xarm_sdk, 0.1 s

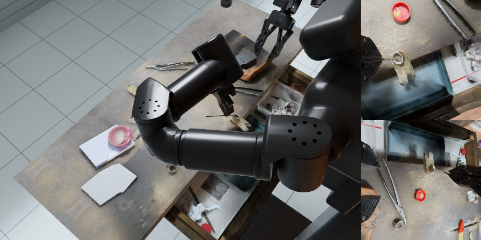R 319 -264 131, -3 65 -76, 100 4 -1, 41. L 290 -18 78, -19 -18 -97, -93 35 12, 4. Camera -15 588 1026, 36 -42 -83, -76 -65 0
right.set_servo_cartesian([318.8, -264.2, 130.6, -179.5, -40.3, 91.8])
right.set_gripper_position(334)
left.set_servo_cartesian([290.4, -18.1, 77.9, 172.9, -13.3, -108.9])
left.set_gripper_position(32)

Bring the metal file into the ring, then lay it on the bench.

right.set_servo_cartesian([318.8, -264.2, 130.6, -179.6, -40.2, 91.8])
right.set_gripper_position(343)
left.set_servo_cartesian([306.6, -9.5, 78.4, 174.8, -21.9, -109.0])
left.set_gripper_position(0)
